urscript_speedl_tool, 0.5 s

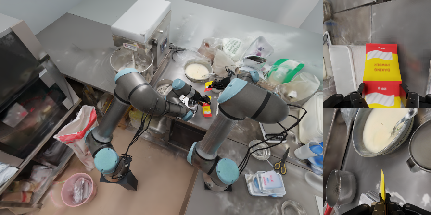R 373 972 781, -64 71 29, 73 68 -4, 3. L 334 1020 663, 73 68 -4, -65 71 28, 61. Camera 1873, 1 85 52, 100 -1 0

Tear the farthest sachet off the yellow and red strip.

speedl(in_tool([-0.002, 0.000, 0.001, 0.00, 0.00, 0.00]), a=5) # right
rq_move(255) # right
speedl(in_tool([0.000, 0.000, 0.000, 0.00, 0.00, 0.00]), a=5) # left
rq_move(196) # left
